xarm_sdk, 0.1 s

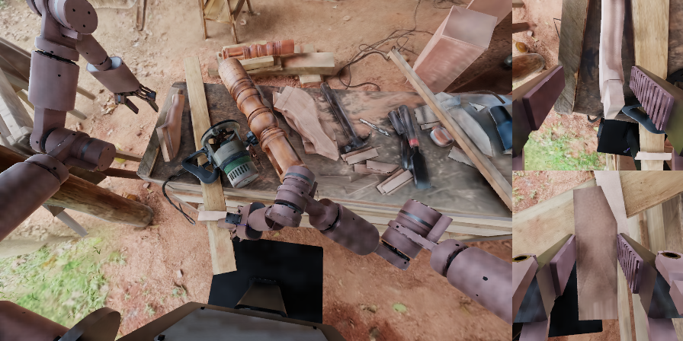R 228 111 73, 4 43 -90, 100 -7 1, 36. L 546 443 203, 7 1 -100, 18 -98 0, 61. Camera 143 -14 740, 38 11 -92, 13 -99 -7
right.set_servo_cartesian([227.9, 110.6, 72.7, 179.2, -25.9, 86.4])
right.set_gripper_position(378)
left.set_servo_cartesian([545.6, 443.1, 203.4, -179.9, -3.9, 10.4])
left.set_gripper_position(633)

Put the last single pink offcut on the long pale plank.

right.set_servo_cartesian([215.0, 151.3, 60.3, 179.7, -25.9, 94.8])
right.set_gripper_position(267)
left.set_servo_cartesian([545.8, 443.2, 203.5, -179.9, -4.0, 10.3])
left.set_gripper_position(648)
